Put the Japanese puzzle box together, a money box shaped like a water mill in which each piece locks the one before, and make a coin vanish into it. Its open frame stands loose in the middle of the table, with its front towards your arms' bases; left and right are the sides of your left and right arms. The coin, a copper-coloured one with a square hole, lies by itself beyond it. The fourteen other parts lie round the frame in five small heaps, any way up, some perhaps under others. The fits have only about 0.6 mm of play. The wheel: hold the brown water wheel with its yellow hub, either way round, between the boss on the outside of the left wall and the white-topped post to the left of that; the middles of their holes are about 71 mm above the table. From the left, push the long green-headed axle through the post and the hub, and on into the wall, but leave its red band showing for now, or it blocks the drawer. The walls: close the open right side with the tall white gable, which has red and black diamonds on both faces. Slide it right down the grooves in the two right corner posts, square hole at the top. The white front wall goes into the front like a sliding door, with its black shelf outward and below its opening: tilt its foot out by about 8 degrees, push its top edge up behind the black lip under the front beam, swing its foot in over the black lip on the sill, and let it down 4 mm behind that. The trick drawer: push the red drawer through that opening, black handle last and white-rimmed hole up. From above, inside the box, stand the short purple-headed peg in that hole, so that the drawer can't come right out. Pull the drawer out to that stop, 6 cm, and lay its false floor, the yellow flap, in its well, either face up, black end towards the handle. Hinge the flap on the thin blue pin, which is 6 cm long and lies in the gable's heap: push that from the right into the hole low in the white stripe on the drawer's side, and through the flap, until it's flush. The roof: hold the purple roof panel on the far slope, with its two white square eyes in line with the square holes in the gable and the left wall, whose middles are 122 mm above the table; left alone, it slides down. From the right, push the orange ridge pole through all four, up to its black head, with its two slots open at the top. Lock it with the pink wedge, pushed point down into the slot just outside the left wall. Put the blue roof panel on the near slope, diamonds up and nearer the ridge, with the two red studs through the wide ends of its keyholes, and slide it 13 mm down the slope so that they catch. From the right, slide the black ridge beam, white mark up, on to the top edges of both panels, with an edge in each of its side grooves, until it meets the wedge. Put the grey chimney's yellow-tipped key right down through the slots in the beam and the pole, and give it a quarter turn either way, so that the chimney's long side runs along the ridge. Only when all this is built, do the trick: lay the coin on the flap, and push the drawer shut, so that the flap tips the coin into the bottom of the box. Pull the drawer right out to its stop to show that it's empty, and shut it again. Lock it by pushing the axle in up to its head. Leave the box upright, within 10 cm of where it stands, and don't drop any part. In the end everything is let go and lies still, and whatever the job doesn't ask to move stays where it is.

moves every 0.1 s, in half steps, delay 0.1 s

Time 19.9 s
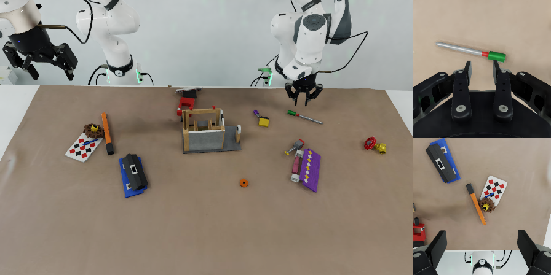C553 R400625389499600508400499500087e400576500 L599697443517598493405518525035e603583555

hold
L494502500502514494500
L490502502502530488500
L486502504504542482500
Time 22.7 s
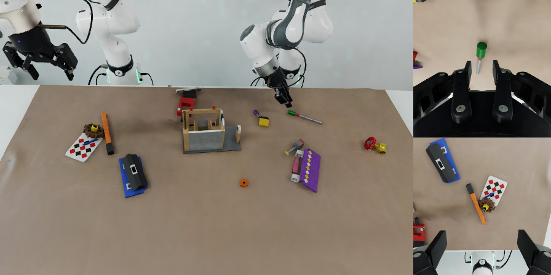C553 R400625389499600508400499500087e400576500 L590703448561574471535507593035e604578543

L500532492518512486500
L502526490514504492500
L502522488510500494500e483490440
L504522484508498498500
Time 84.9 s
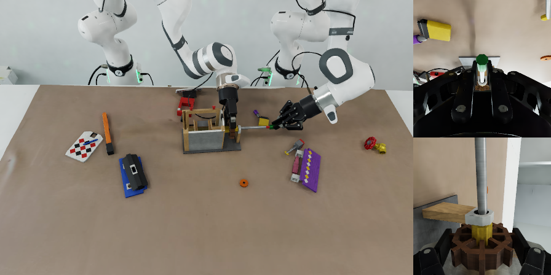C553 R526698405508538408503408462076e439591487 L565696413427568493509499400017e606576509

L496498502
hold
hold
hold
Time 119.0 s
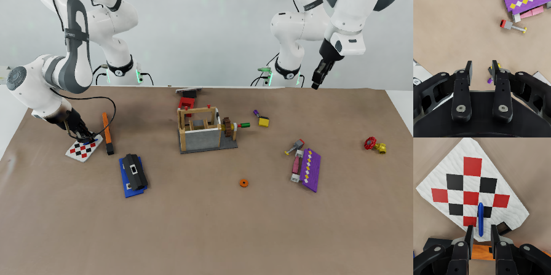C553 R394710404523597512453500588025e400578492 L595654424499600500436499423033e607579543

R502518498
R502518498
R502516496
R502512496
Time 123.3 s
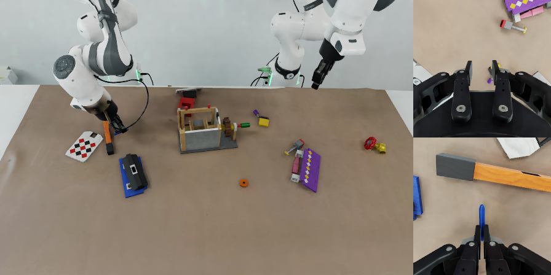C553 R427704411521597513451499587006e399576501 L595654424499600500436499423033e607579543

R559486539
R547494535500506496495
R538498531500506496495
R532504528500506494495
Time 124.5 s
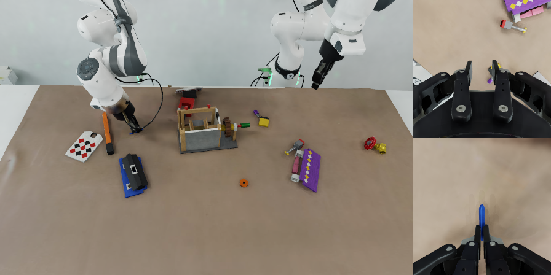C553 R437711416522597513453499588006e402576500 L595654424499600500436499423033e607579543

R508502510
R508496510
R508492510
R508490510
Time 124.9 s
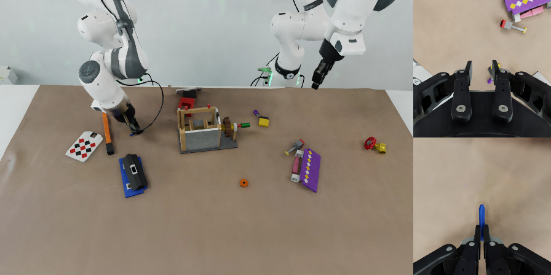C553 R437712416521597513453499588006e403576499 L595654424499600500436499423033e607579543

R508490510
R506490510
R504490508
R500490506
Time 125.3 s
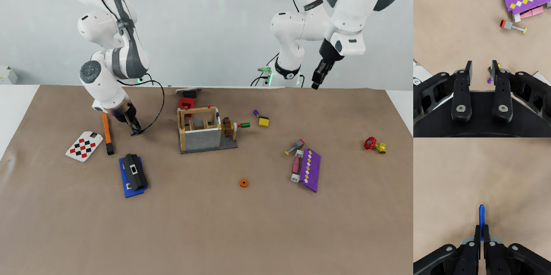C553 R438712416522597513453499588006e403576499 L595654424499600500436499423033e607579543

R500490506
R498490504
R498494502
hold
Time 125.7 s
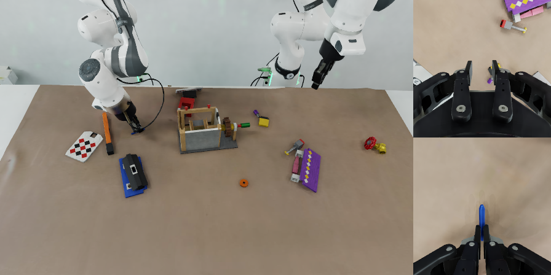C553 R438711417523596513453500588006e402576500 L595654424499600500436499423033e607579543

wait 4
R500508498
R498512498
R498512498
R498512498
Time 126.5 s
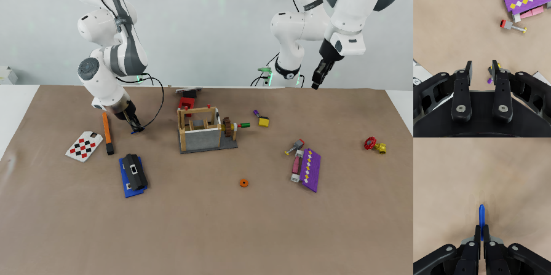C553 R438711417523596513453500588006e402576501 L595654424499600500436499423033e607579543

R498510496
R500510494
R500510494
R500510494
R500510494
R498510494
R498508496
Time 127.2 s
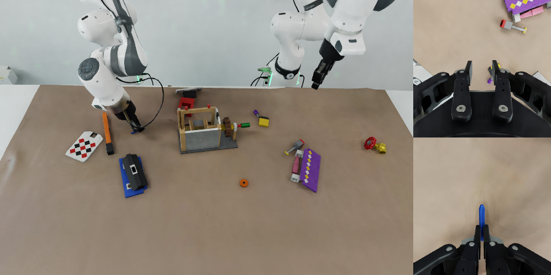C553 R438711418523596513453500588006e402576501 L595654424499600500436499423033e607579543

R500506496
R500502496
R502498496
R502496496
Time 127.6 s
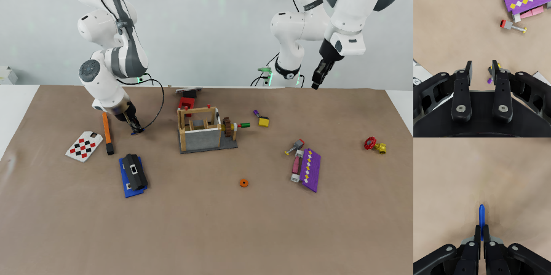C553 R438713418523597513453499588006e403576500 L595654424499600500436499423033e607579543

R502496494
R502496496
R502496496
hold
hold
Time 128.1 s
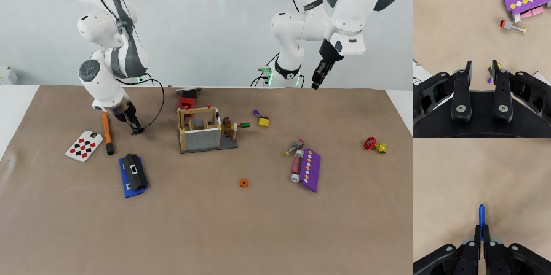C553 R438712417523597512453500588006e403576500 L595654424499600500436499423033e607579543

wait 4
R500502502
R500504502500500502495
R500506502
R500508502
R500510500
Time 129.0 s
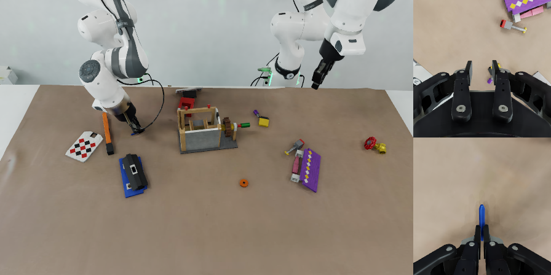C553 R438713417523597513453499588006e403576500 L595654424499600500436499423033e607579543

R500510500
R500508498
R500504498
R502502496
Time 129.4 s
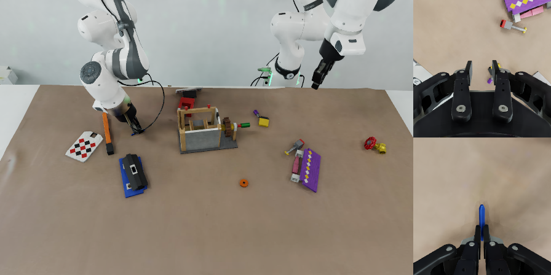C553 R438714417522597514453498588006e404576499 L595654424499600500436499423033e607579543

R502502496
R502502496
R500502496
hold
hold
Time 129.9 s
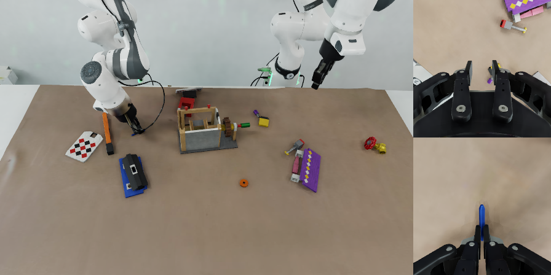C553 R438714417522597513453499588006e404576499 L595654424499600500436499423033e607579543

hold
hold
hold
hold
R500500504500500500516
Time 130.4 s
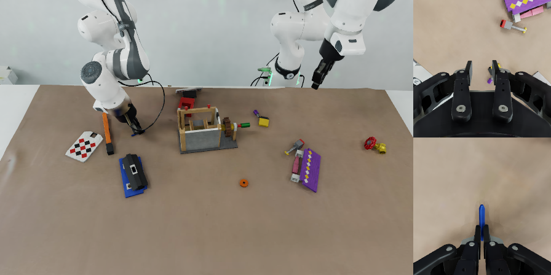C553 R438714417522597512453499588006e404576499 L595654424499600500436499423033e607579543

R500500504500500500516
R500500504500500500516
hold
hold
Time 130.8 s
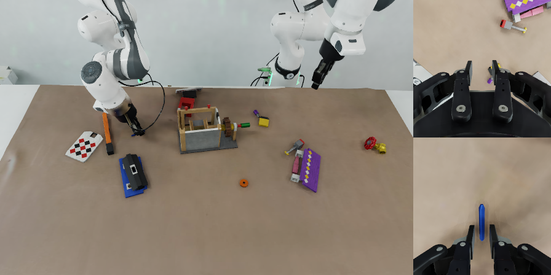C553 R438714417522597512453500588022e404576499 L595654424499600500436499423033e607579543

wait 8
R494480500
R490460496
R480442494500504500500
R472422492500506500500
R452420491500522496500
R436424493500536494500
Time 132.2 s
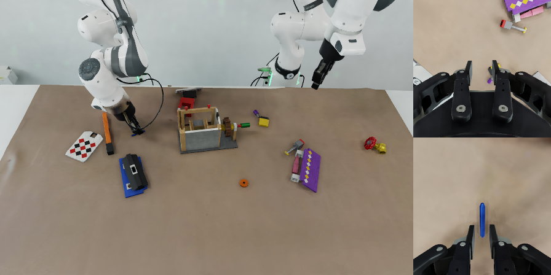C553 R436709415523597511455501589022e401576502 L595654424499600500436499423033e607579543

R420440497498544490500
R412454505500548490500
R410464511500550488493
R410468507498552486493
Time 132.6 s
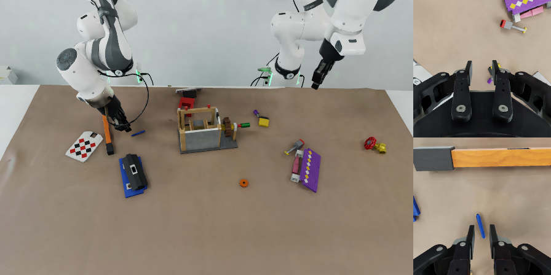C553 R425704414529596504476503597021e394575508 L595654424499600500436499423033e607579543

R412472505498552484493
R416474503498552482500
R418476503498552480500
R420480501500552478500
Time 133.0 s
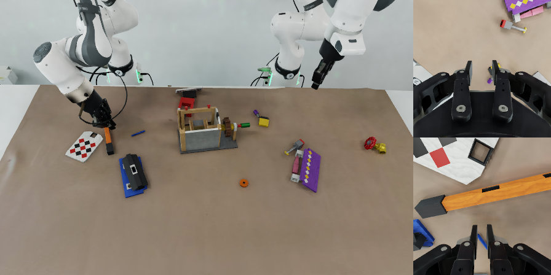C553 R411703414535594496500504600014e389575514 L595654424499600500436499423033e607579543

R424484499500552478500
R430486499500550478500
R452484497500538482500
R464492497500532484500
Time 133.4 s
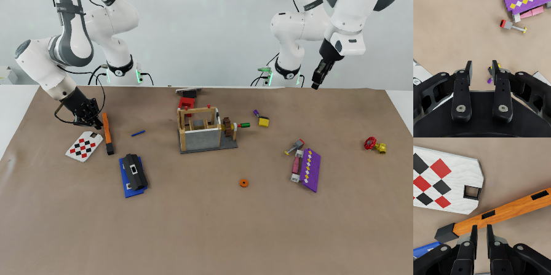C553 R399703414541590488524502597014e386575516 L595654424499600500436499423033e607579543

R472496496500528484500
R472502496500526486500
R478500496500518490500
R486506496498508494500
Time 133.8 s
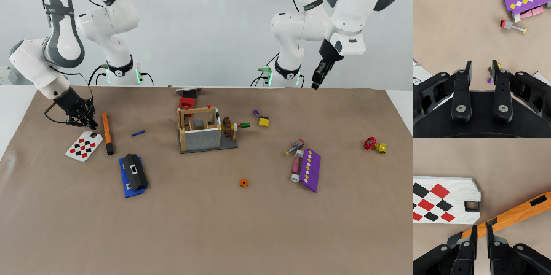C553 R396705414545588483536500593014e385575517 L595654424499600500436499423033e607579543

R492510494
R494514492
R494518490
R494520490
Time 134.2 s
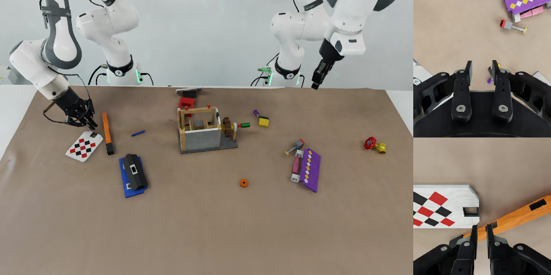C553 R395706415546587481538500593014e385575516 L595654424499600500436499423033e607579543

R494520488
R494518488
R494512488
R494504486
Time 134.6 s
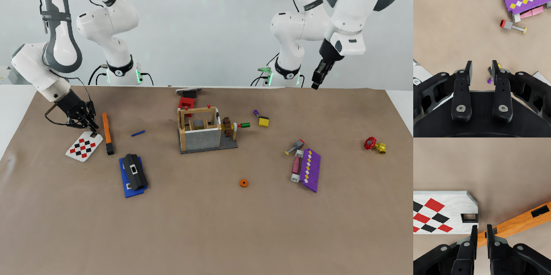C553 R395709415546587482538500593014e386575514 L595654424499600500436499423033e607579543

R494500486
R494496484
R494496486
R494496486
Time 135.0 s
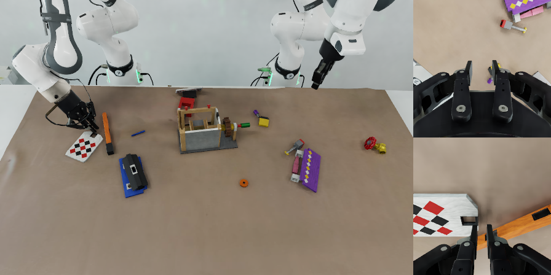C553 R395709415546587481538500593014e386575512 L595654424499600500436499423033e607579543

R496498490
R498500494
hold
hold
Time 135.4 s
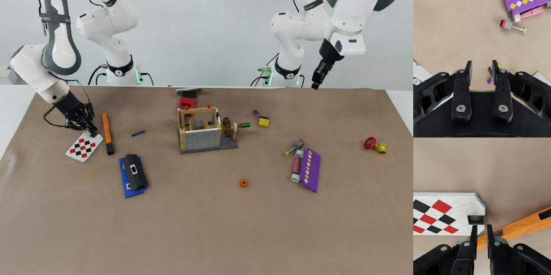C553 R394709413545587481538501593014e386575511 L595654424499600500436499423033e607579543

R502498504
R504498504
R502496502
hold
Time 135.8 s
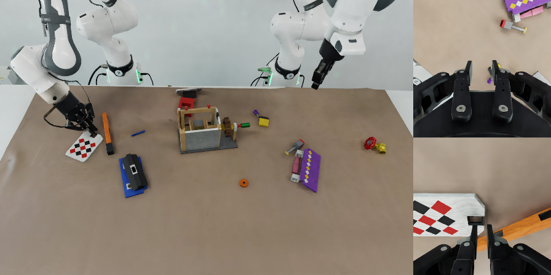C553 R395709413545587482537500593014e387575511 L595654424499600500436499423033e607579543

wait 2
R500502502500502498500
R502508502
R502508502
R500508502
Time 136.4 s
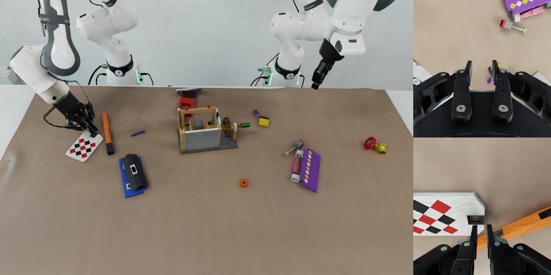C553 R395709413546586481538500592014e387575511 L595654424499600500436499423033e607579543

R500510504
R500508504
R502508504
R502508502
R502508502
R502506502
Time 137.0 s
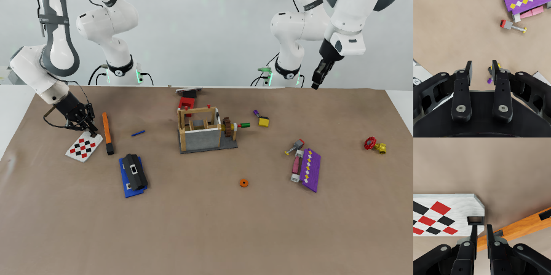C553 R395710413546586481538500592014e387575510 L595654424499600500436499423033e607579543

R500504502
hold
hold
R500502498
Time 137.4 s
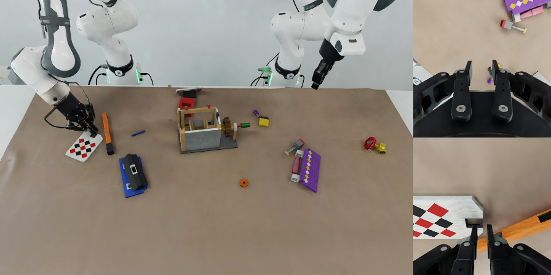C553 R395710413546587482538499593014e387575509 L595654424499600500436499423033e607579543

R500504498
R500508498
R498510500
R496512500
R496512498
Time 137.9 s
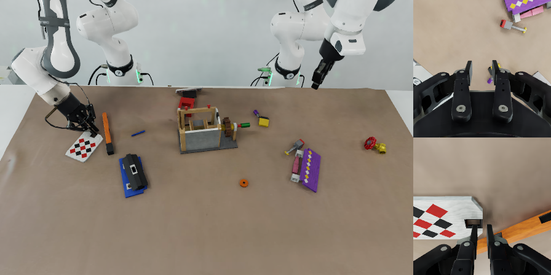C553 R395711413547586481538499593014e388575509 L595654424499600500436499423033e607579543

R496510498
R496510498
R496510496
R496510496
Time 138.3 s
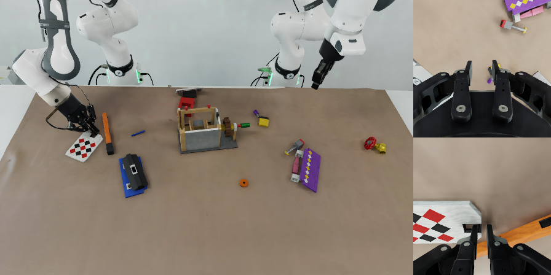C553 R395713414547586482538499593014e388575507 L595654424499600500436499423033e607579543

R496506494
R496504494
R496504496
R496504496
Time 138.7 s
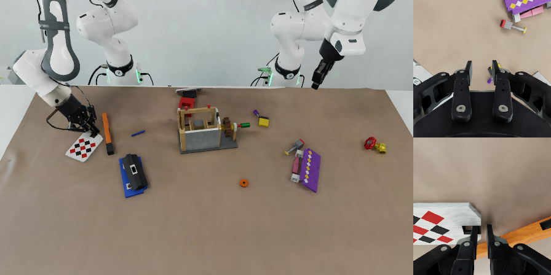C553 R395713414547586481538499593014e389575507 L595654424499600500436499423033e607579543

R496504496
R496504496
R496504496
R496504496
R496504498
R498504500
R498504502
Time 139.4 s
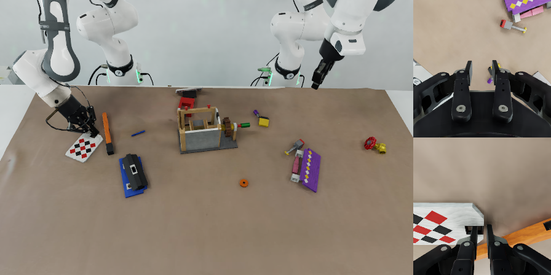C553 R395713413546587481538500592014e389575506 L595654424499600500436499423033e607579543

R498502504
R498500504
R498500504502500500486
R498500504502500500486
R498500504502500500487
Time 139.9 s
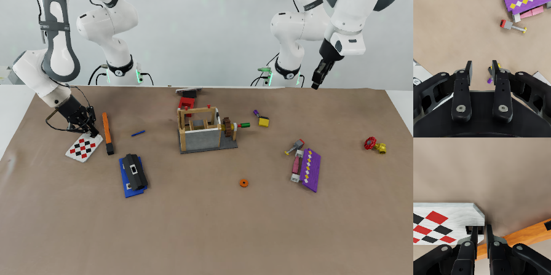C553 R395713413546587481538500592003e389575506 L595654424499600500436499423033e607579543

R500498504
R500498504
R500498504
R500498504
R500498504
R500498504
R500498504
R500498504
R500498504
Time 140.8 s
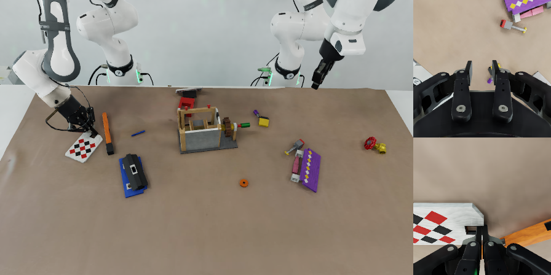C553 R395713413546587481538500593003e389576506 L595654424499600500436499423033e607579543

R500498504
R500498504
R502498504
R502498504
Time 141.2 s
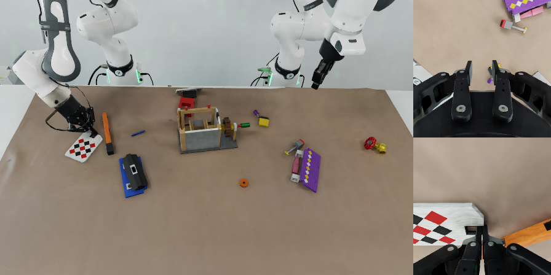C553 R394713413546587482538499592003e389575506 L595654424499600500436499423033e607579543

R502498504
R502498504
hold
hold
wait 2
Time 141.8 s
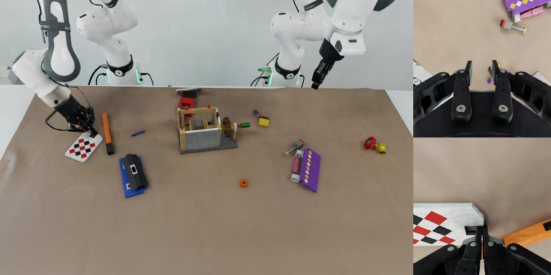C553 R394713413546587482538499592003e389575506 L595654424499600500436499423033e607579543

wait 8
R502488500
R500476500
R500452498
R502430494
R520408486498512488497
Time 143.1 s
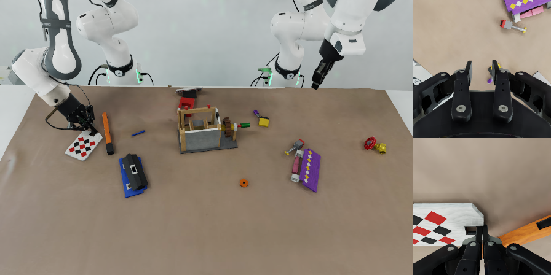C553 R394711415545588485538497593003e387575510 L595654424499600500436499423033e607579543

R538396485500520478497
R556392485502528470497
R566394487507532466497
R574398489509534464497
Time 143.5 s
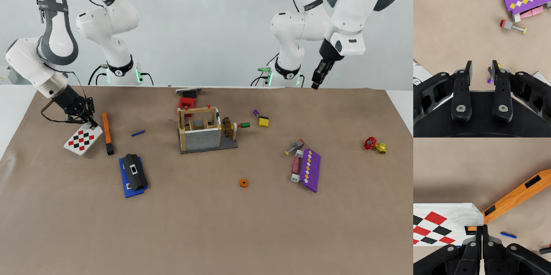C553 R400697413553583481548489587003e383576521 L595654424499600500436499423033e607579543

R580398487509534460497
R586396487511534458497
R588396485513534456497
R590396485515534456497
